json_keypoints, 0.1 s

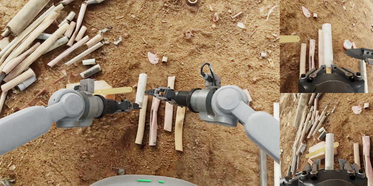R 464 30 232, 25 68 -69, 0 -71 -70, 48. L 430 75 191, 28 -62 -74, -1 -77 64, 12. Camera 125 35 1239, 32 3 -95, 11 -99 0
{"right": {"points": [434.6, -52.3, 314.9, 464.2, 54.0, 256.5, 464.3, 5.4, 208.3]}, "left": {"points": [396.6, 149.0, 279.5, 429.7, 62.6, 201.5, 430.1, 87.1, 181.0]}}

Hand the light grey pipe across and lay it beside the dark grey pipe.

{"right": {"points": [434.7, -53.0, 314.4, 464.1, 53.3, 255.9, 464.2, 4.3, 207.5]}, "left": {"points": [397.8, 149.5, 281.1, 431.5, 67.3, 199.8, 431.7, 82.5, 186.9]}}
